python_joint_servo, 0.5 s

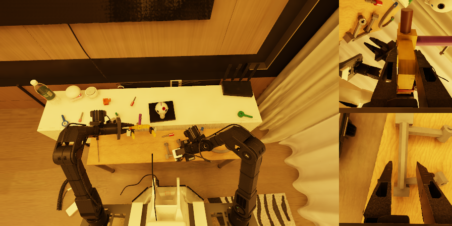R joints 39 98 -47 -4 8 -74, 252 -70 61, 3 53 -85, 95 26 19, 27. L joints 1 95 -55 -5 -66 -67, 371 184 146, 21 -91 -36, 66 -14 74, 18. Camera 34 -14 982, 45 0 -89, -1 -100 0
right.servo_j([0.674, 1.714, -0.813, -0.078, 0.148, -1.289])
right.gripper.move(0.027)
left.servo_j([0.023, 1.657, -0.960, -0.094, -1.152, -1.167])
left.gripper.move(0.018)

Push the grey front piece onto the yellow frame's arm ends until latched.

right.servo_j([0.674, 1.761, -0.799, -0.145, 0.146, -1.288])
right.gripper.move(0.026)
left.gripper.move(0.000)
